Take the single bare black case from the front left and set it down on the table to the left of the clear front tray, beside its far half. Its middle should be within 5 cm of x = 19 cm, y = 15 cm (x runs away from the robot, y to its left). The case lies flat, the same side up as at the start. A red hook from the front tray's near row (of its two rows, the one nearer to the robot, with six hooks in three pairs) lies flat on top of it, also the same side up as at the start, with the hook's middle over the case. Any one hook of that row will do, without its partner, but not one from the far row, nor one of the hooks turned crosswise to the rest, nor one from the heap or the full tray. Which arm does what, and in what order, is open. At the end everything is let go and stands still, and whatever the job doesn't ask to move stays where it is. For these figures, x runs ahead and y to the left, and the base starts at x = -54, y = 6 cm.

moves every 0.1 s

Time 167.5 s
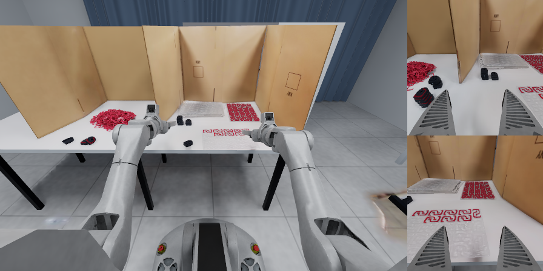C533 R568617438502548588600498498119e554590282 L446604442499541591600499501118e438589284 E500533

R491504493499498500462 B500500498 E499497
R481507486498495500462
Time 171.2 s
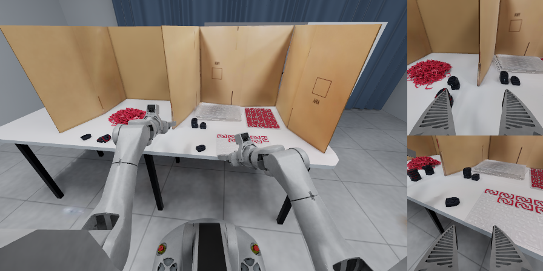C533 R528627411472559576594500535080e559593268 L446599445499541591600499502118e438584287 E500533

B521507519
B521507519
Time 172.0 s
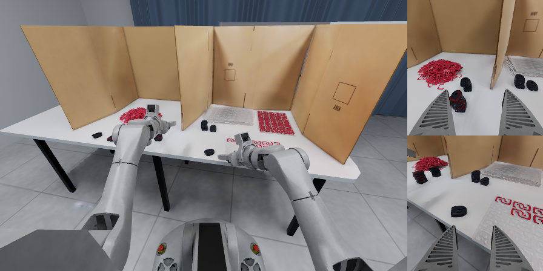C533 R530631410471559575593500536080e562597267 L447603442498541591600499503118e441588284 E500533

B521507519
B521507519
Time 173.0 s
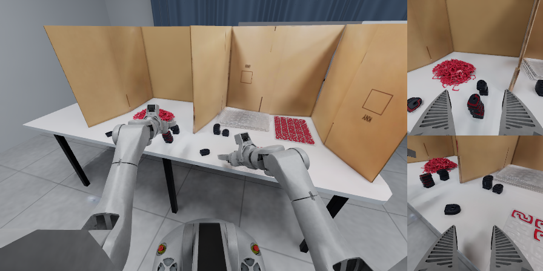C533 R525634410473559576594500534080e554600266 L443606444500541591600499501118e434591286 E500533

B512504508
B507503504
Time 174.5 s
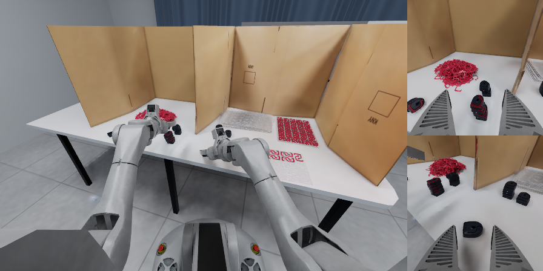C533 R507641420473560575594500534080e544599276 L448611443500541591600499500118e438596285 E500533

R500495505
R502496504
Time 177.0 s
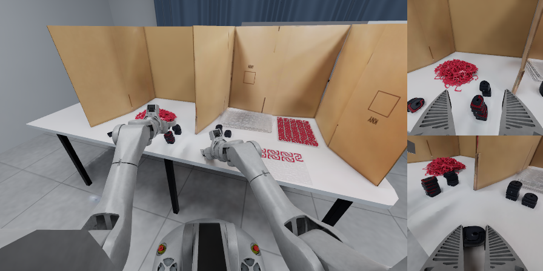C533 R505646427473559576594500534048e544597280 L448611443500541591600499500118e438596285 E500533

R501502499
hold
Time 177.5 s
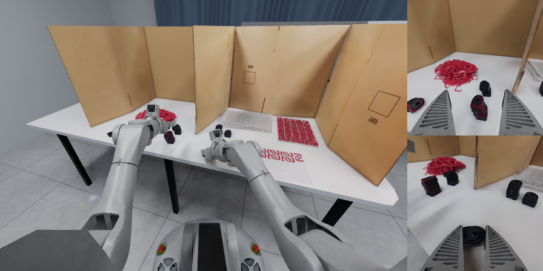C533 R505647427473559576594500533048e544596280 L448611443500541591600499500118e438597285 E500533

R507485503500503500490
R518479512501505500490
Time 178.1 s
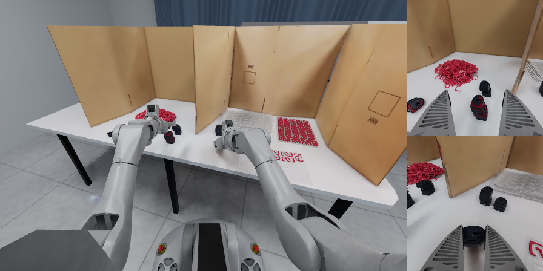C533 R525639437486560579598500518048e544592288 L448611443500541591600499500118e438597285 E500533

R548495531501510499490
R544499530502509500490e509488521
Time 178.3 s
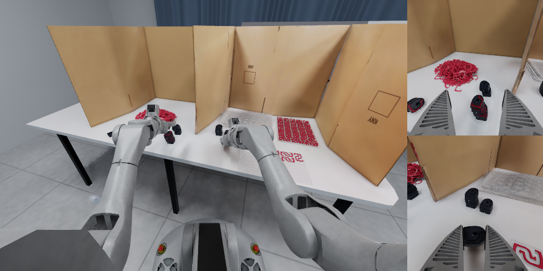C533 R535640443492560580599499511048e545590292 L448611443500541591600499500118e438597285 E500533

R544503529501508500490
R537508524501506500490
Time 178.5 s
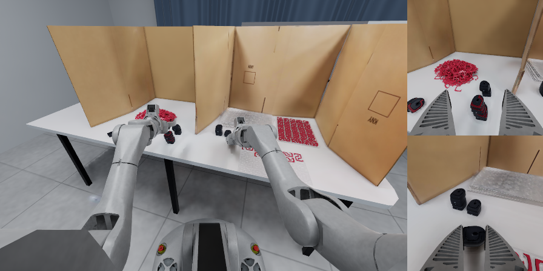C533 R543642448496560580600500505048e547588296 L448611443500541591600499500118e438597285 E500533

R528509520502505500490
R516510512501503500490
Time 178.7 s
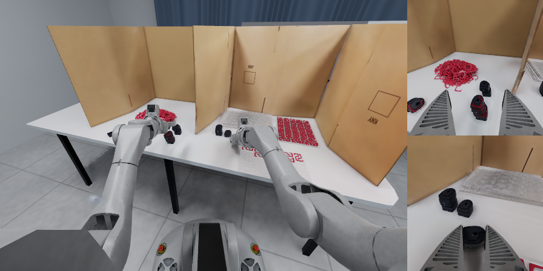C533 R548645450498560580600499502048e548586298 L448611443500541591600499500118e438597285 E500533

R509508508
R504504506
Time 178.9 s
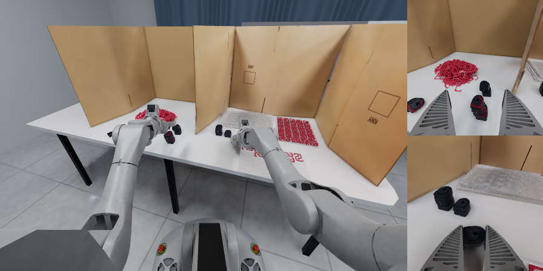C533 R550647451499560580600499502048e548585299 L448611443500541591600499500118e438597285 E500533

R501502504
R500501502501500500520
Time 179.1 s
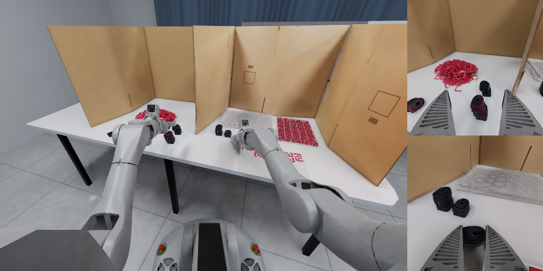C533 R550647452499559581600499502048e548585300 L448611443500541591600499500118e438597285 E500533

R500500501500500500520
R500500500500500500518
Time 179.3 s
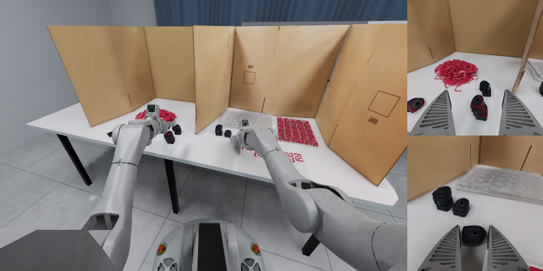C533 R550647452499559580600499502064e548585300 L448611443500541591600499500118e438597285 E500533

hold
hold
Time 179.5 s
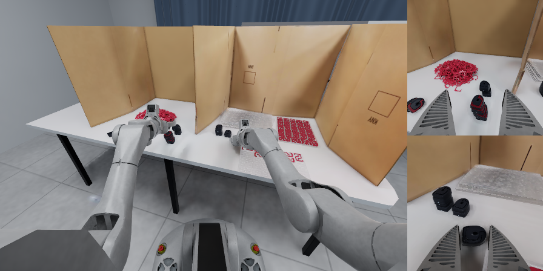C533 R550647452499559581600499502066e548585300 L448611443500541591600499500118e438597285 E500533

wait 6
R501490498
R503480497500502500500
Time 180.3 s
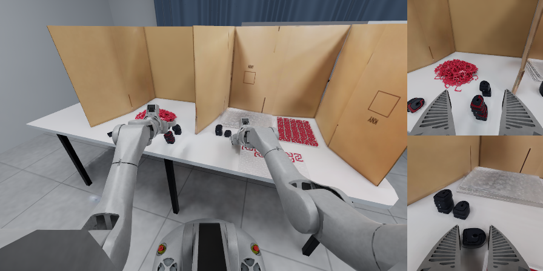C533 R550643452500559581600499501066e548585299 L448611443500541591600499500118e438597285 E500533

R512475484499505500460
R518473472498507500460
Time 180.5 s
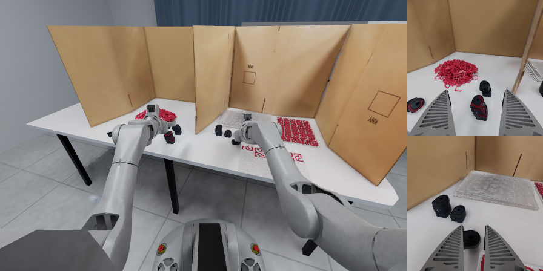C533 R554637449503559581600499496034e548587297 L448611443500541591600499500118e438597285 E500533

R527485460497509501470
R532496453496510501494
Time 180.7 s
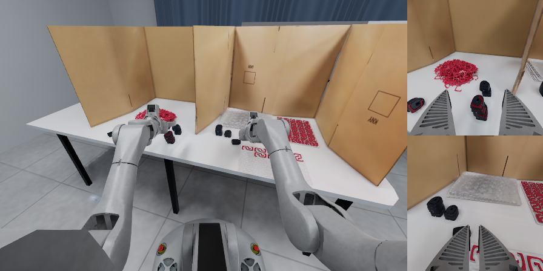C533 R561633441509560580599500489018e546590292 L448611443500541591600499500118e438596285 E500533

R531510452496511501500
R528516456496511500500
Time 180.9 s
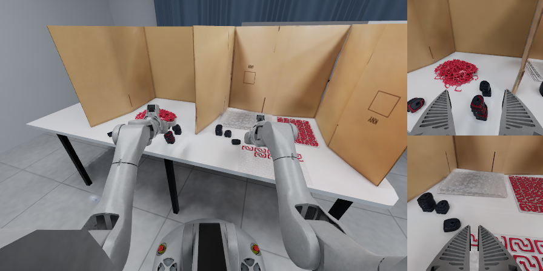C533 R567634432515562577598500481017e544593287 L448611443500541591600499500118e438596285 E500533

R521522465496510500500
R515524474497509500500e496508483
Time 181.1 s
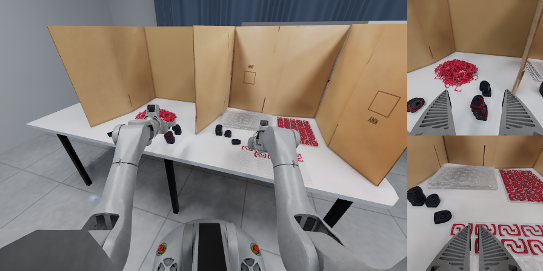C533 R572639426520564574597500474017e542594283 L448611443500541591600499500118e438597285 E500533

R508519486498505500500e501506489
R503514494499502500500
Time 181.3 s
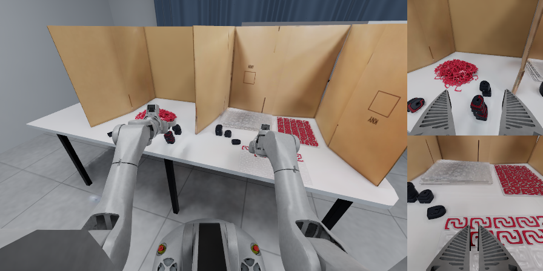C533 R573642423523564573596500471017e542595281 L448611443500541591600499500118e438597285 E500533

R499508498
R500504499
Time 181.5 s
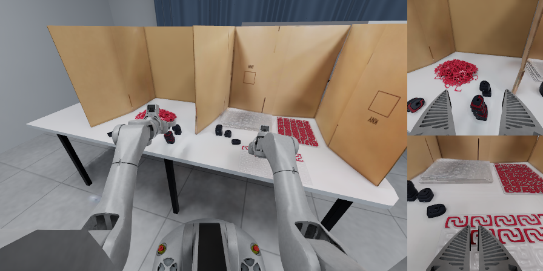C533 R573643423523565573596500471017e542596281 L448611443500541591600499500118e438597285 E500533

hold
hold
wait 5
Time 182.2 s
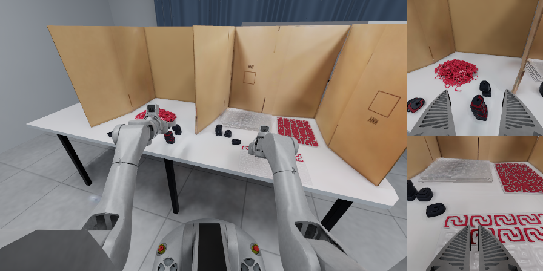C533 R573643423523565573596500470017e542596281 L448611443500541591600499500118e438597285 E500533

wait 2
R497501500
R494504500
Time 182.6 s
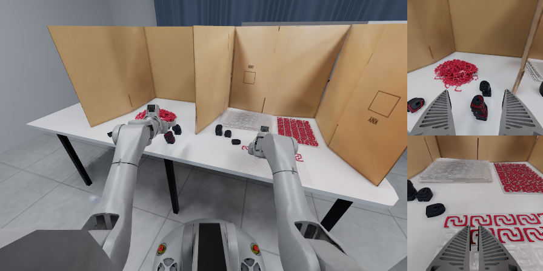C533 R573644423523565573595500470017e542595281 L448611443500541591600499500118e438597285 E500533

R494506500
R495509499
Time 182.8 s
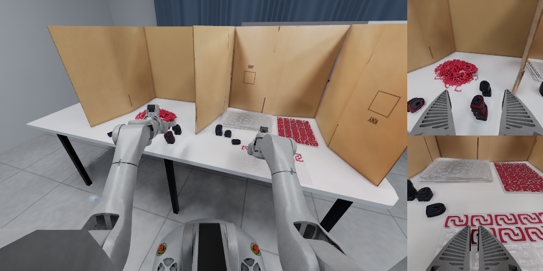C533 R573645423523564573595500470017e542595281 L448611443500541591600499500118e438597285 E500533

R497512499
R497513499e510505496
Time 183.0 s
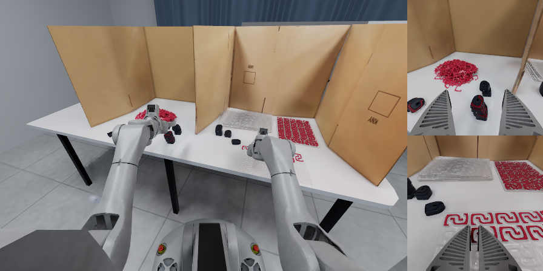C533 R572647423523564573595500470017e542596280 L448611443500541591600499500118e438597285 E500533

R497512499e511506496
R499510498
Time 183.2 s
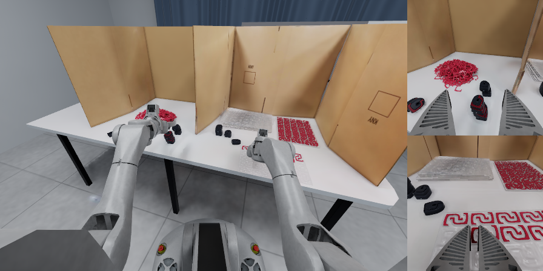C533 R573647424524564573595500470017e544597280 L448611443500541591600499500118e438597285 E500533

R497509497
R495509496
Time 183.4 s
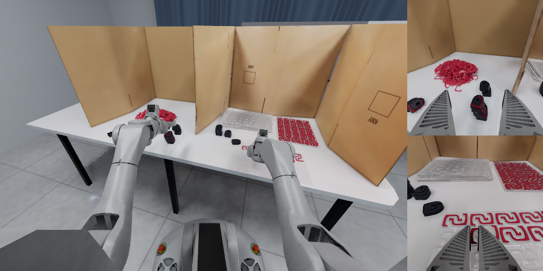C533 R573648424524563574595500469017e544597280 L448611443500541591600499500118e438597285 E500533

R494507496
R494507496
R494507495
R494506495
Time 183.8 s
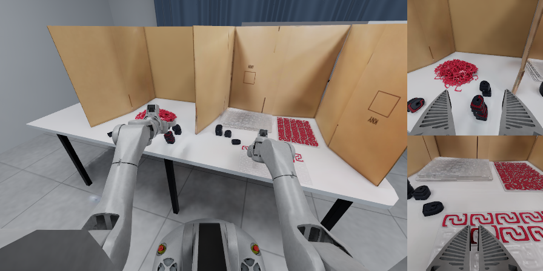C533 R573647424524563574595500469017e544597280 L448611443500541591600499500118e438597285 E500533

R494506496
R500500500500500500500
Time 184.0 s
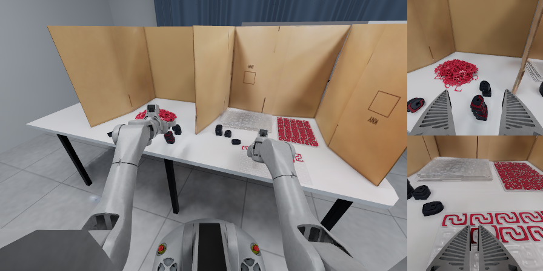C533 R573647424524563574595499469017e544597280 L448611443500541591600499500118e438597285 E500533

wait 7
R499495500499499501500
R499490500
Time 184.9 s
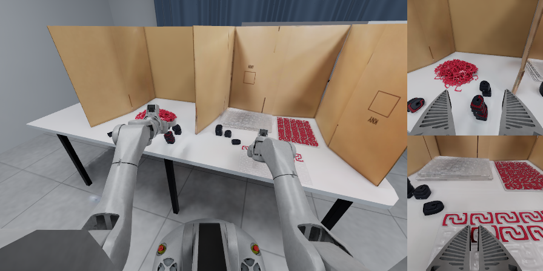C533 R573647423523564573595499470017e545597280 L448611443500541591600499500118e438597285 E500533

R498491499
R496496499
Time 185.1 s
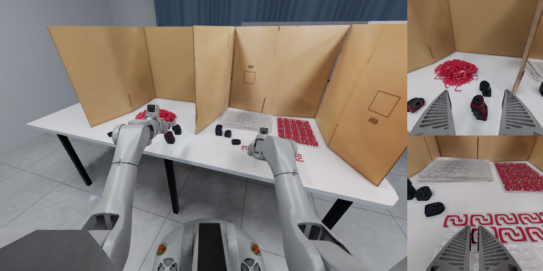C533 R573645423523564573595500470017e544597280 L448611443500541591600499500118e438597285 E500533

R495501497
R496504498e506503498
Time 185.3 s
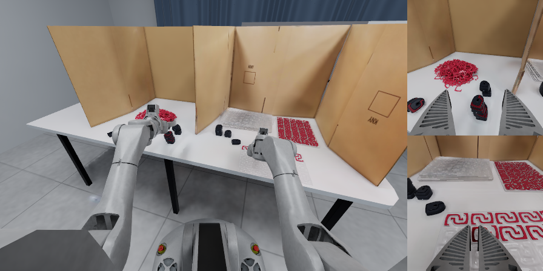C533 R572646423523564573595500470017e544597280 L448611443500541591600499500118e438597285 E500533

R497505500e508503499
R502506500
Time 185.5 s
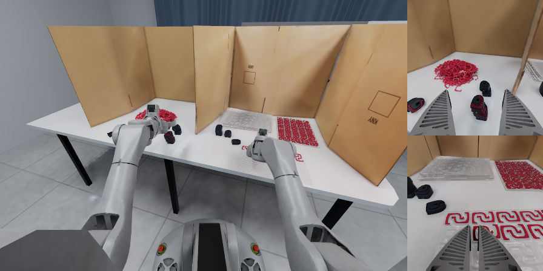C533 R572647423523564573595500470017e546597280 L448611443500541591600499500118e438597285 E500533

R500506500
R498503500
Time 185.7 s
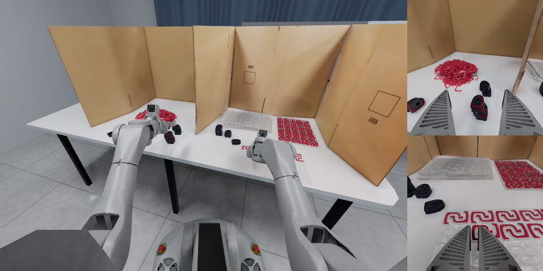C533 R572648423524564573595500469017e546598279 L448611443500541591600499500118e438597285 E500533

R498502500
R498502500
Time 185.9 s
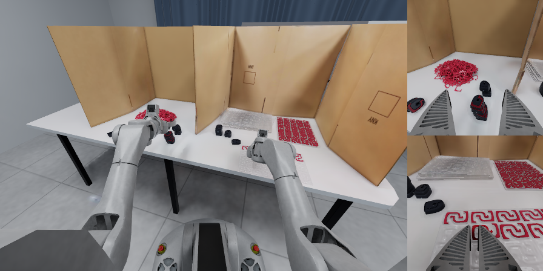C533 R572648423523564573595500470017e546598279 L448611443500541591600499500118e438597285 E500533

R498502500
R500500500
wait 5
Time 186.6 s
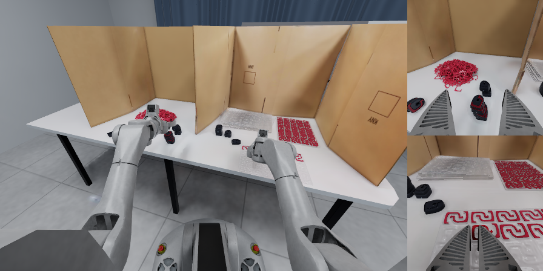C533 R572648423523564573595500470017e546598279 L448611443500541591600499500118e438597285 E500533

hold
hold
R500500500500500500483
